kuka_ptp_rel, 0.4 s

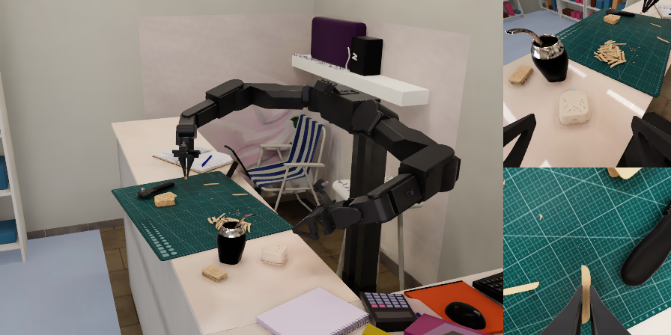R joints -87 34 103 -58 -83 44 50, 573 -189 51, 13 34 -93, 93 -36 0, 7. L joints 31 -82 -37 65 64 -69 -2, 397 493 126, 58 -69 -43, -77 -64 0, 99. Camera 982 1689 772, -32 -88 -34, -94 34 0

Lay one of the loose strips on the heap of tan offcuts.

R: PTP_REL {A1 -0.08, A2 -0.08, A3 0.07, A4 0.07, A5 -0.08, A6 0.05, A7 0.00}
R: GRIP(1.7)
L: GRIP(100.0)
